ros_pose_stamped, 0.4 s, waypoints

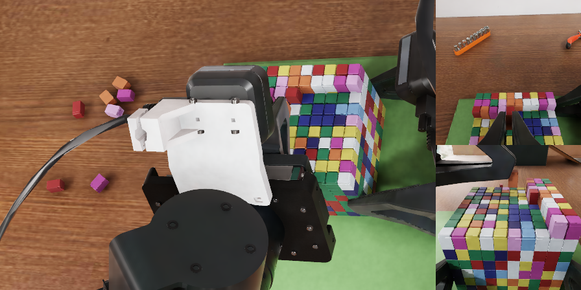R 326 10 28, -2 99 -14, 100 2 0, 81. L 317 59 92, 94 2 -33, 1 -100 -2, 6. Camera 25 -203 698, 37 41 -83, 18 -91 -37
right_pose: {position: {x: 0.3262, y: 0.0099, z: 0.0280}, orientation: {x: -0.527, y: -0.539, z: -0.459, w: 0.471}}
right_gripper: {position: 0.0806}
left_pose: {position: {x: 0.3173, y: 0.0586, z: 0.0925}, orientation: {x: -0.815, y: 0.002, z: -0.580, w: 0.013}}
left_gripper: {position: 0.0062}

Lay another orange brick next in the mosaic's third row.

right_pose: {position: {x: 0.3264, y: 0.0099, z: 0.0283}, orientation: {x: -0.527, y: -0.539, z: -0.459, w: 0.471}}
right_gripper: {position: 0.0784}
left_pose: {position: {x: 0.3195, y: 0.0486, z: 0.0978}, orientation: {x: -0.811, y: 0.001, z: -0.585, w: 0.005}}
left_gripper: {position: 0.0032}
